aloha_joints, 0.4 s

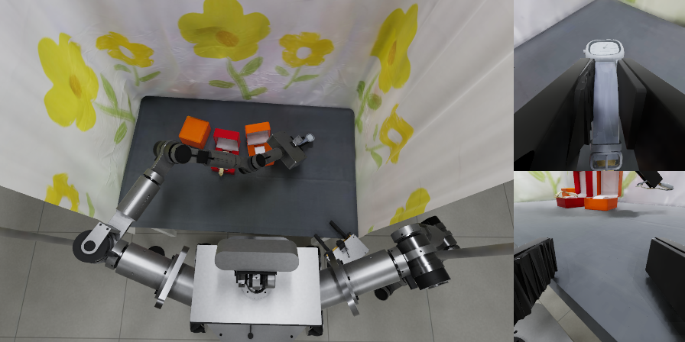R joints -92 63 -4 -81 72 -84 -42, 135 -263 22, 75 64 -14, 65 -76 0, 72. L joints -10 97 37 -60 -24 22 -112, 483 -172 87, 51 -59 -62, -77 -63 -3, 15. Camera -27 -3 1301, 30 1 -95, 3 -100 0
[-0.177, 1.696, 0.650, -1.052, -0.411, 0.392, -1.950, 0.21, -1.604, 1.092, -0.073, -1.405, 1.249, -1.462, -0.741, 1.00]

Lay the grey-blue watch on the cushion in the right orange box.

[-0.136, 1.595, 0.510, -1.474, -0.236, 0.884, -2.090, 0.14, -1.604, 1.092, -0.073, -1.405, 1.249, -1.462, -0.741, 1.00]
